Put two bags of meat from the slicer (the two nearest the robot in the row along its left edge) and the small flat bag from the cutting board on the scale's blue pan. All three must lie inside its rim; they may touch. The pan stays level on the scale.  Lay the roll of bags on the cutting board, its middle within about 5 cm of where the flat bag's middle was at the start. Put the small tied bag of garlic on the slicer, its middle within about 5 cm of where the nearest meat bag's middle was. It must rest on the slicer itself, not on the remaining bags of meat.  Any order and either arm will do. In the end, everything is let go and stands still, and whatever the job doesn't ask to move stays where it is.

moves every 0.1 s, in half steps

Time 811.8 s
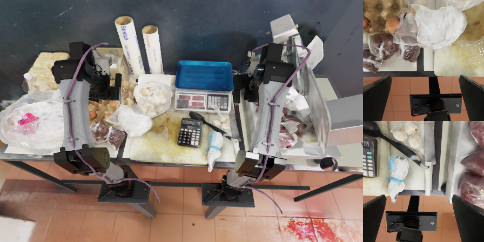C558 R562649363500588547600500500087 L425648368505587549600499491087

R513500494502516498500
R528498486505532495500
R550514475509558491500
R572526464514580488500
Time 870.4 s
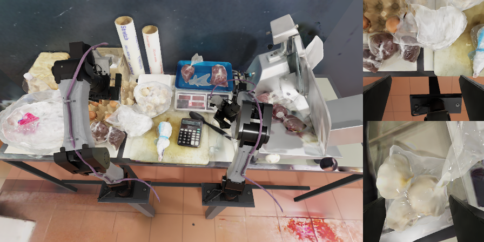C558 R552721386460590518540500592079 L425649368505587549600499491087

R499516492
R501506496
hold
hold
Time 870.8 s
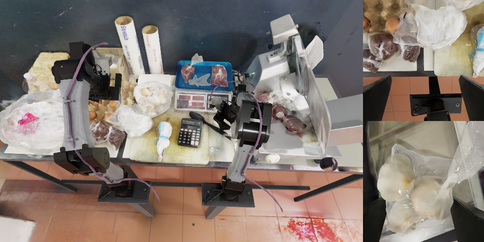C558 R552722386460590517540501592079 L425649368505587549600499491087

hold
hold
hold
R500498500500500500460
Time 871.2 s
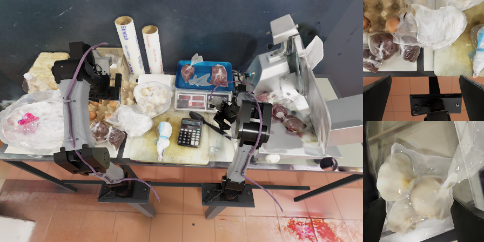C558 R552722386460590517540501591076 L425649368505587549600499491087

R498498500500500500460
R500498502500500500460
R500498500500500500460
R500498502500500500460
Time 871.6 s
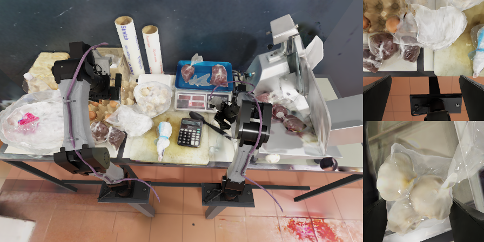C558 R552722386460590517541501591072 L425649368505587549600499491087

R499484504
R499470504
R505432509
R510394518
R513376532514500500490
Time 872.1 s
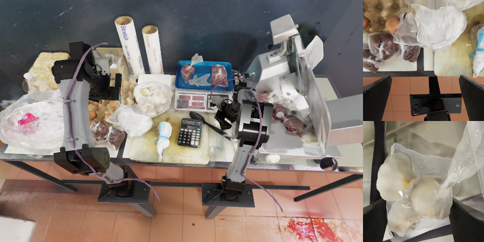C558 R552716382460591509541509591072 L425649368505587549600499491087

R513372532520500499490
R512402530520500499490
R510430526518500499490
R509454520516500500490
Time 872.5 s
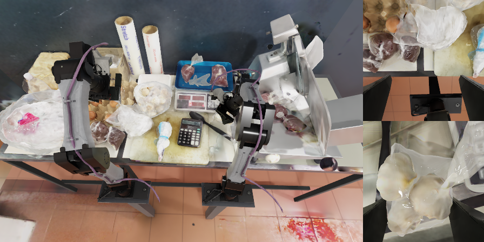C558 R552707384460591512541506591072 L425649368505587549600499491087

R508460515514500500490
R508460515514500500490
R508462513512500500490
R506464515512498500490
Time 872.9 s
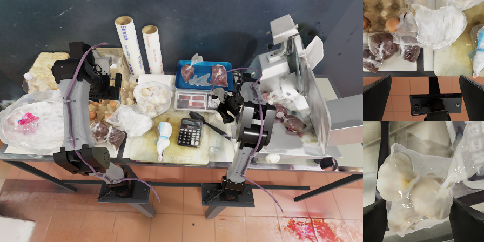C558 R553705385461591514541504591072 L425649368505587549600499491087

R502472512510498499490
R499486506506498501490
R498496502
hold
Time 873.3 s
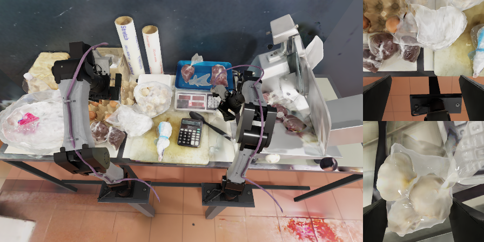C558 R553702386461590517541500591072 L425649368505587549600499491087

hold
R508468489500518500490
R515434478502536500490
R528414462506566499490
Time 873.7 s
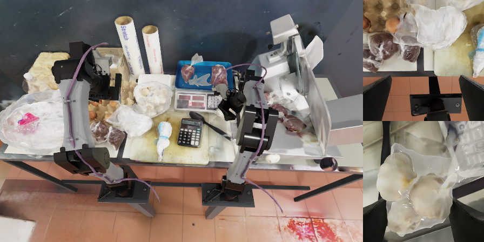C558 R555696384462590522548499588072 L425649368505587549600499491087

R539412451506590499490
R546438434500606500490
R549470424493616503490
R556500419489620506490
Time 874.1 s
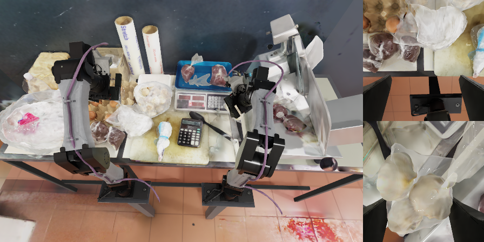C558 R562680375478587545583492555072 L425649368505587549600499491087

R565512416491624507490
R573522416493626505490
R577528414493626503490
R581530415495626503490
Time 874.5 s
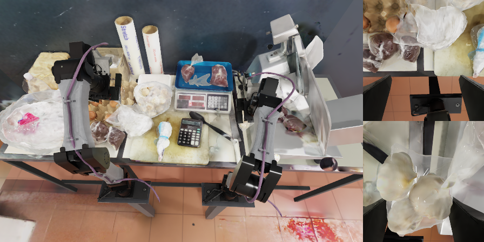C558 R572679362505586550600495499072 L425649368505587549600499491087

R583532415498624502490
R585534417500622502490
R587536418500620500490
R595542433498606500490
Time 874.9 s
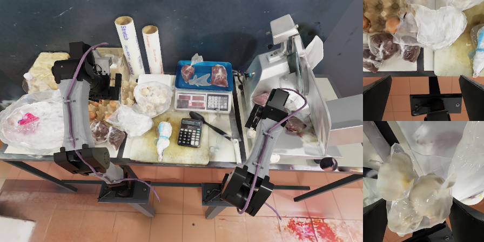C558 R582680350528586543587497450072 L425649368505587549600499491087

R601546446496590497490
R598554464494566497490
R593568473490550501490
R568576478488532502490
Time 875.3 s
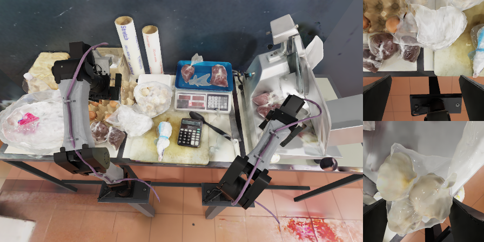C558 R599685344544584532561499421072 L425649368505587549600499491087

R547574481488522502490
R525564481488512502490
R518556484490510503490
R510548485490508503490
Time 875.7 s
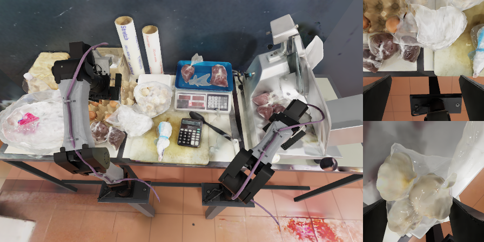C558 R603690344545584530556499417071 L425649368505587549600499491087

R506542487490506503490
R504536488490504503516
R504534488490506503516
R504532488490506503514
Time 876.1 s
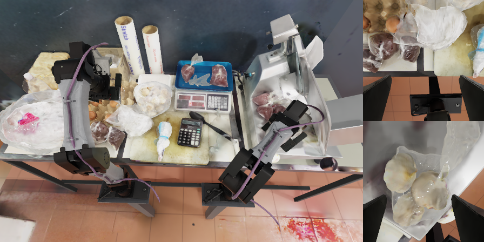C558 R603690344545584530556499417086 L425649368505587549600499491087

R504534488490504503500
R502530486490504503500
R502528486490506503500
R502528486490506503500
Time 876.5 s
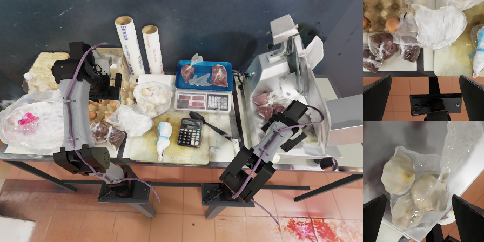C558 R603692343545585528556498417086 L425649368505587549600499491087

R502522488492504501500
R503512492
R502504498
hold
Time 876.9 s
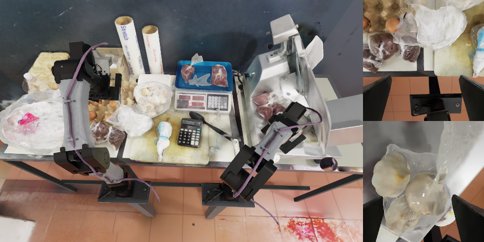C558 R604694342545586525555495417086 L425649368505587549600499491087

hold
hold
hold
R494480501
R490460501
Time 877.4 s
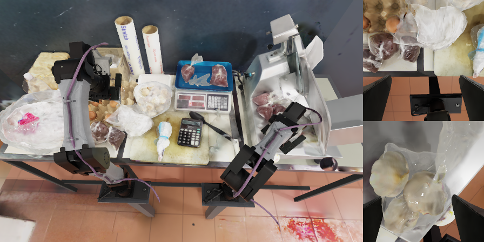C558 R603695341544587523555494416086 L425649368505587549600499491087

R469428502507500493500
R456394510519500483500
R442382512528500474500
R438382509533502470500
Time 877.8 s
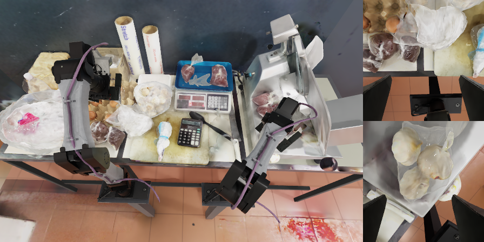C558 R594684341548583528557495418086 L425649368505587549600499491087

R461418504523506479500
R488448502516508488500
R504470503509508495500
R502474502507504497500
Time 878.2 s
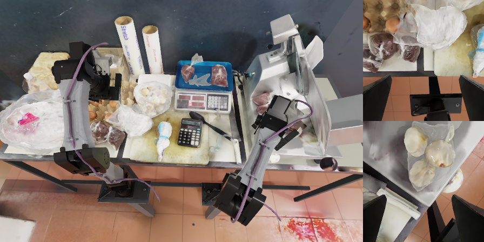C558 R591679341553578532555497416086 L425649368505587549600499491087

R499474504507502497500
R499474504505502497500
R499478504
R499486504
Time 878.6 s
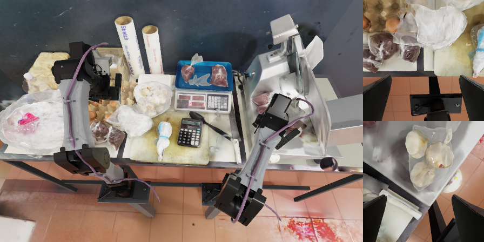C558 R591676341555577533554497416086 L425649368505587549600499491087

R500494502
hold
hold
hold
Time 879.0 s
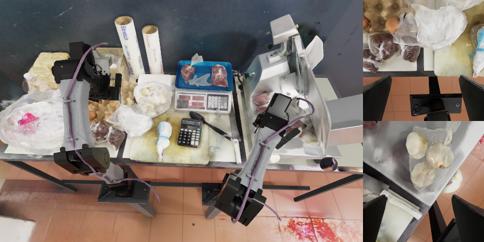C558 R591676341555577533554498416086 L425649368505587549600499491087

hold
hold
hold
hold
